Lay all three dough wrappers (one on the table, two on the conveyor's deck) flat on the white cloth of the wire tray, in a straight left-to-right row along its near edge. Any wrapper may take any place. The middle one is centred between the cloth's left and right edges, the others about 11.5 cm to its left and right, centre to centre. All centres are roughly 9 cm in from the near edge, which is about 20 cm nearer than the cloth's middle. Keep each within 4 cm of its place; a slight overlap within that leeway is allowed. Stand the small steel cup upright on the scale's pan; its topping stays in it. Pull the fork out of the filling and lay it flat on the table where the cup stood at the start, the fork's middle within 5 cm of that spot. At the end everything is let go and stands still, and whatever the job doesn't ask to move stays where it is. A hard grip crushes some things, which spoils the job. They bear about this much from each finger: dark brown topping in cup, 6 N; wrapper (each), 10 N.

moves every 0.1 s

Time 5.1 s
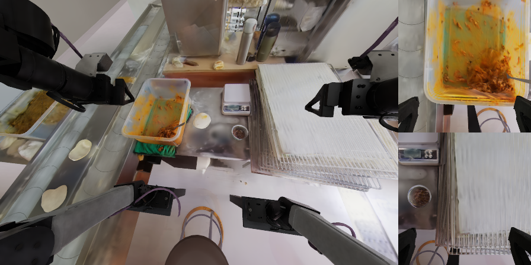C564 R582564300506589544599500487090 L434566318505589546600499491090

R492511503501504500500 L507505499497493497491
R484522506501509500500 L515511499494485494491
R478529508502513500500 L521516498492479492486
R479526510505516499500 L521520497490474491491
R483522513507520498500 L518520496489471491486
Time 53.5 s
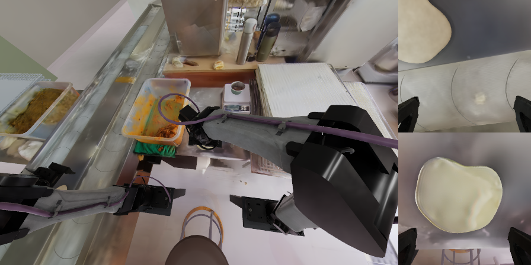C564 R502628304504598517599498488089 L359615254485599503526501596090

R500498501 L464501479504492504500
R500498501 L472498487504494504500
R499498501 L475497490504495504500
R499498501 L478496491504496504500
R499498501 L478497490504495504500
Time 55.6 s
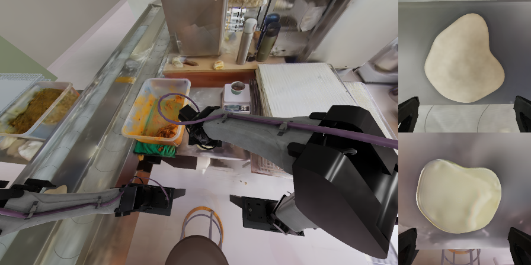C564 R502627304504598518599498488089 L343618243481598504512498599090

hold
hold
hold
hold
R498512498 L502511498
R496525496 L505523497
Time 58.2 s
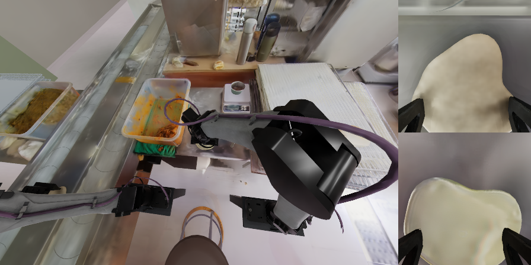C564 R501638309503598519599499489076 L336629242479598503510499599077

R502505497499500499495 L504505503500501498495
R502491497499500499509 L504491503500501498509
R502477497 L504477503
R502464497 L503464503
R501451499 L501451500
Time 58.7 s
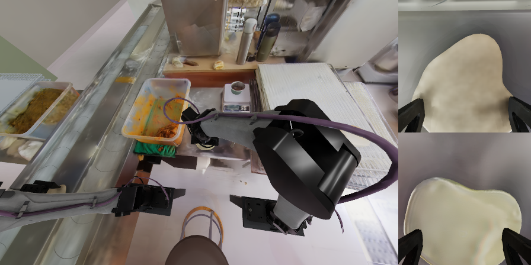C564 R501636309505599516599497489075 L337626243483599504512498599077

R500455501 L499457496
R500461501 L501467496500499503500
R501469500503500502500 L503476496500499503500
R501474500503500502500 L501477495500499504500
R499474502503500502500 L499476495499499505500
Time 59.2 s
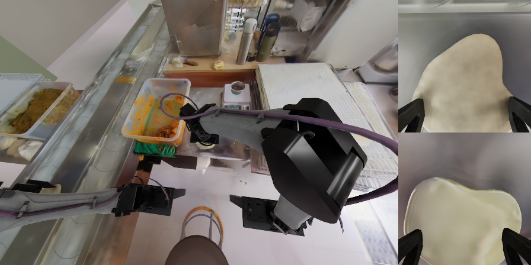C564 R502632308506599515599496489076 L338623244486599505512497599077

R499474503504500502500 L497476495499499506500
R498476504504500503500 L496477496499499506500
R498482504504500502500 L495482496499499505500
R499491502 L497491497499499503500
L499499497
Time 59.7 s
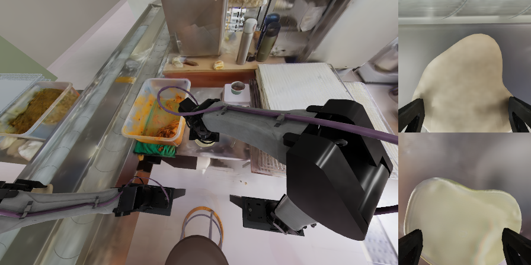C564 R501625309503598518599499489076 L337616244481598505512497599077

R502503500 L501503497
R501503500 L501503497
R501503500 L501503498
R501502500 L501503498
R501503501 L501503499
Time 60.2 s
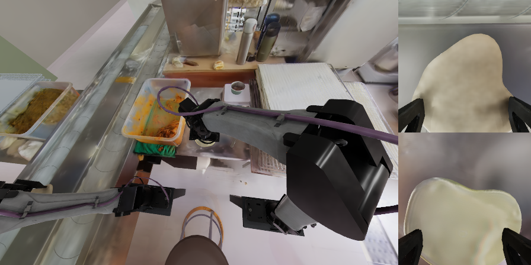C564 R501625309503598518599499489076 L337616243481598505512497599077

R501503500 L501503499
R500503500 L501502499
R500503499 L501502499
R501503499 L501502499
R501503499 L501502500
R501503499
R501503499
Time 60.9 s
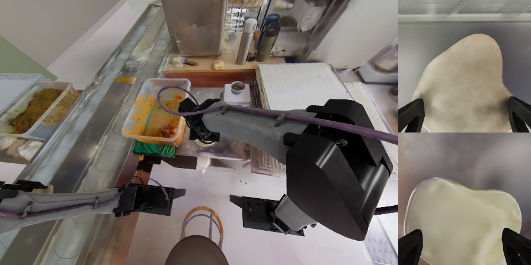C564 R501625309503598519599499489076 L337617243481598504511498599077

R501503499
R501502499
R515497498499501500500 L510497510500504500500
R529492497499502500500 L522494519500507500500
R539486497499503500500 L530490526500510500500
R540475499501502502500 L531484532500513502500
R537470499502501503500 L530483533500513503500
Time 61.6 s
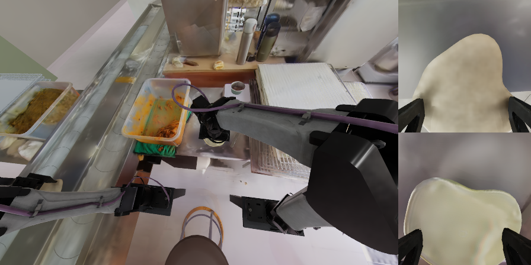C564 R514624309506598517599497483076 L347615250482598506518498598077

R536473496502500503500 L532487531500513501500
R538476494500500502500 L534489531500513500500
R539478493 L535489530500513499500
R537479493499500502500 L536489530500513499500
R537479492 L537489529500513499500
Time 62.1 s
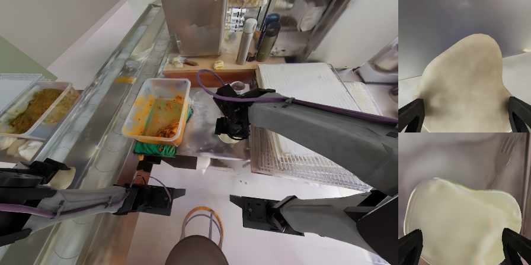C564 R531616309507598518598497479076 L359610262481598509534498594077

R537479491499499502500 L538490529500513499500
R536479492 L538491528500512498500
R537480492499499503500 L538491528500512498500
R537481491499499503500 L538491528499511497500
R536482490 L538492526499510497500
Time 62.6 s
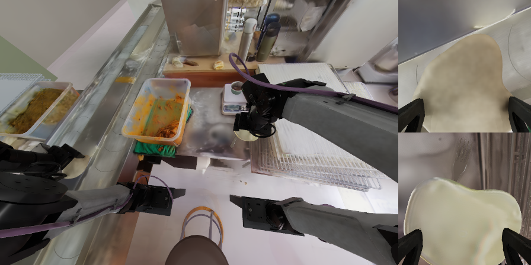C564 R548609309508598518596497474076 L372606275482598513550498587077

R536485491500498502500 L539492526499510497500
R536488491500497502500 L540492524499510498500
R535491492500497503500 L539492524498510498500
R536493493500497503500 L539492524498509498500
R536495494501497503500 L538492523498508498500
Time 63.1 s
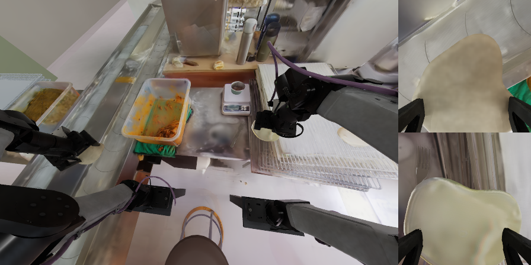C564 R566607307509598516595496469076 L387603287485598515563498578077

R535495494501497503500 L537492522498508498500
R535495495502497503500 L536491523499508498500
R535494497502497503500 L535490524499508499500
R534494499503497503500 L534489525499508500500
R534494501503497503500 L533489526500508501500
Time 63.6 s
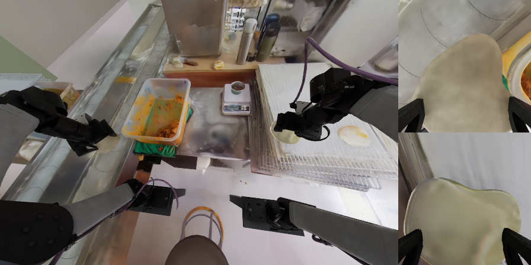C564 R584607304509599513594496465076 L402601297489598516574498567077

R535493503503497502500 L532491527500508501500
R536493506504497502500 L532494526500508500500
R537493507504498502500 L535495521499508500500
R538493507504498502500 L538497515499508500500
R538493508504497502500 L539497510498508500500
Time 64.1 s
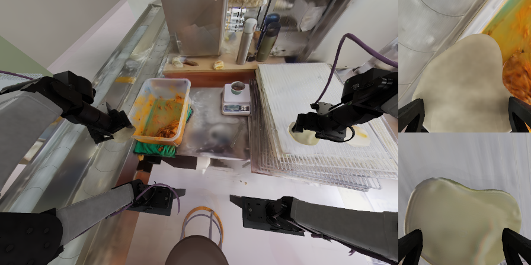C564 R602607302509599512592496461076 L417600307491598518583498555077

R538493507505497502500 L540497505499508500500
R539493507505498502500 L541497502499508500500
R538493506504498502500 L542497500499508501500
R535499507504498502500 L542497497499508501500
R532505506504497502500 L542498496498508501500
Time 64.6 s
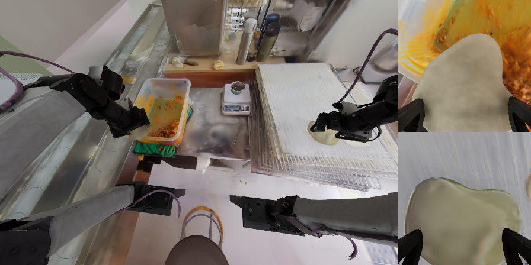C564 R619608302510599512591496458076 L435600309494598520591497542077

R528509506504498502500 L540499495498507501500
R519507509505497502500 L541499496498508501500
R510503512506497501500 L541499497499508501500
R503501513506497500500 L540498499499508502500
R501499512506497500500 L541498501499508502500
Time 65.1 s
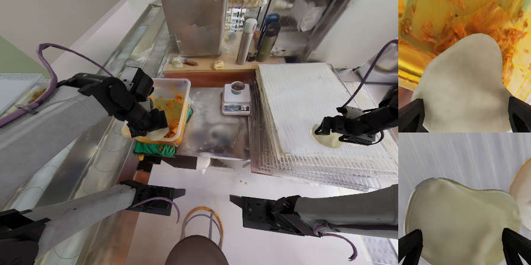C564 R626612301509599512591497458076 L453600308497598520596497528077

R500500510505497501500 L541497503499509502500
R498502508504497502500 L541497503499509502500
R497503507504498502500 L541497503500509501500
R496504507504498503500 L542497502500508501500
R495504506503498503500 L542497502500508501500
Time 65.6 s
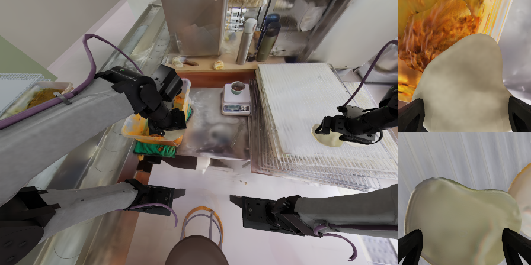C564 R626612302510599513591496459076 L471600308500598519599498513077

R495502506503498503514 L544498504500509502500
R495502506503498503514 L544499504500509502500
R496502505503498503508 L543499503501510502500
R489489505503498503500 L539509502501509502500
R483478504502498503500 L537518503501508501500
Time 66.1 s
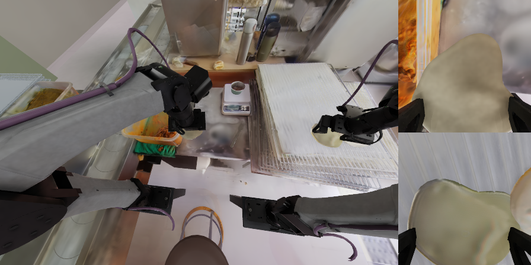C564 R626612303509599514591498459088 L488601308502598519600498500077

R481469503 L532523504501506501500
R471469504503498500500 L527530505501505501500
R463472505504498499500 L522537504501504501500
R456479502504498499500 L517543503501504501500
R453488499502499500500 L515547502501504501500
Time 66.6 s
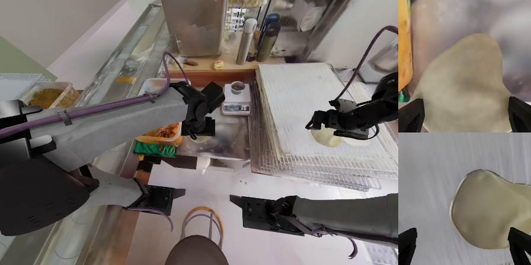C564 R613606304507598516594499465088 L496614309502598518600499494077

R455494497501500501500 L517546503502504501500
R458494498501500500500 L518544504502504500500
R459493498 L517545504502504500500
R460492499502501499500 L513545504502503500500
R464492499 L511543503502503500500
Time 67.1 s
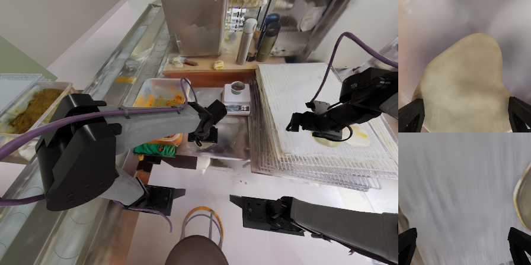C564 R595607304504599515596501470088 L500632309502598517600499491077

R475492499502503498500 L510532503502503500500
R480493498502503498500 L508520503502502500500
R483494498502503498500 L506510502
R483494498502502498500 L504508500
R485493499502502498500 L501509498
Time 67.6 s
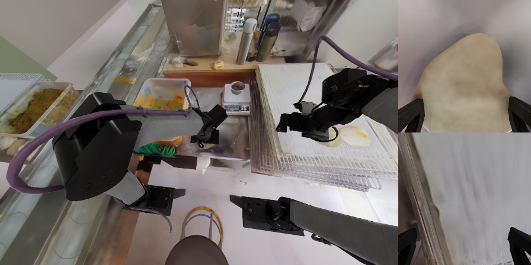C564 R586607304504599515596501472088 L502637311505598520600497491077

R488493500502502498500 L499510496500502503500
R491493499502503498500 L499510496499502503500
R491493498502502498500 L498510496499502503500
R492493498502502498500 L499509496499502503500
R491493498502502498500 L499509496499502503500
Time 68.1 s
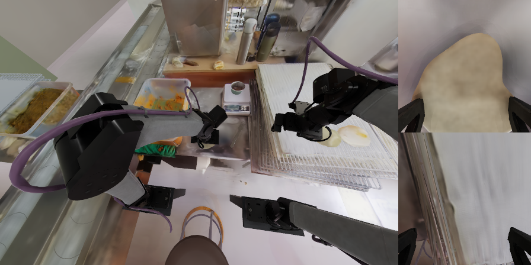C564 R581607304504599515596500472088 L502638310505598520599497490077

R493493498502502498500 L498508496499502503500
R496493498502502498500 L498505497
R499493498502502499500 L499502499
R500493498502502499500
R500493498502502498500
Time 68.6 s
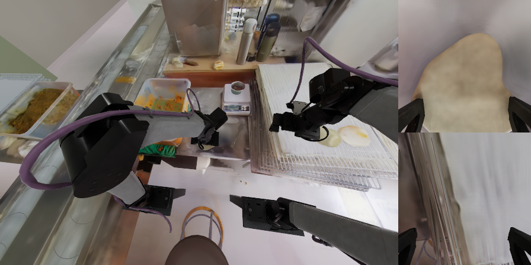C564 R580607304504599515596500472088 L502640309503598519599499489077

R500493498502502498500
R500494498
R500497498
R500500498
R500501498
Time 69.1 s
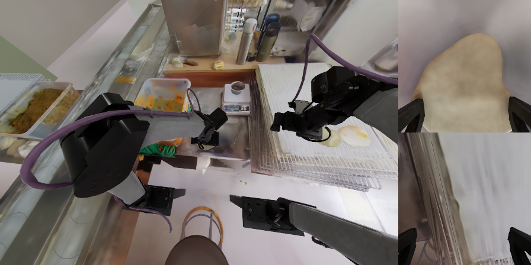C564 R580605304506598517595499470088 L502640309503598519599499489077

hold
hold
hold
hold
R486500501500499501500 L500499500500500500514
R473501501500498501500 L500499500500500500513
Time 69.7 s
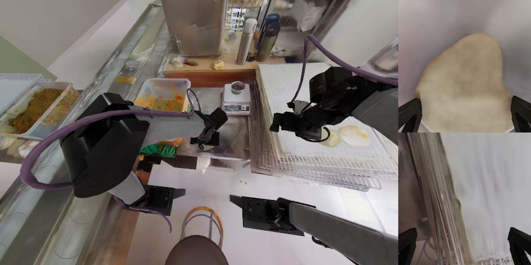C564 R578605304506598517596499471088 L502640309503598519599499489086

R462501501500497501500 L500485500500500500508
R460500500 L499470500
R462500500501500500500 L497457501
R463501500 L496446502
R464503500501502500500 L491442502503500498500
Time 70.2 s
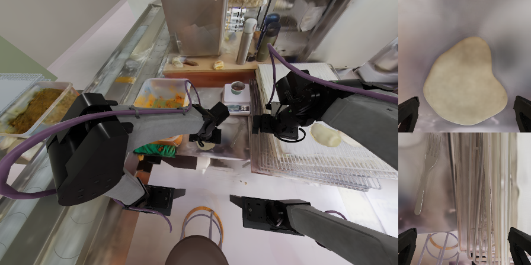C564 R560606303504599517598499479089 L502630310504598520599499488090

R464505501501502500500 L487444500
R465509502 L482448499
R466513504501502499500 L480449500501499501500
R466517505 L478449501
R466520506500502499500 L478448500502499501500
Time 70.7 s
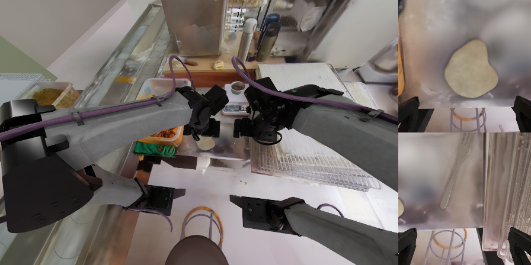C564 R544609302504598517598499482089 L499613310504597522599498487090

R465521507500502499500 L472452499503499500500
R465520507500501500500 L466457499504499500500
R465519507 L458465499505499500500
R464518508502501500500 L453472500505499501500
R463516510 L451480499505500501500
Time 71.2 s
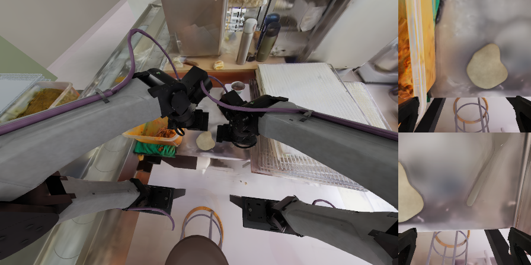C564 R529616301504599515599498485089 L487600311505596528599498489090

R461515512503501500500 L451484498505500501500
R460514513503501501500 L453484498506501500500
R459512514503501501500 L455482499507502500500
R472508513503502501500 L469486499505502500500
R474507512503502501500 L473488499504502499500
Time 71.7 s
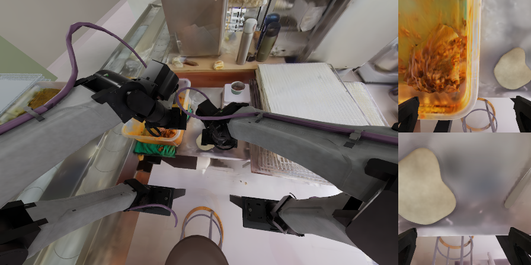C564 R516622301504599516599498488089 L470595311504594534600499490090

R477507511503502500500 L476491498503503499500
R474508510 L473491498503502499500
R480507509 L483490497503502498500
R484506510502501500500 L488491497503502497500
R487505510 L489493496502502497500
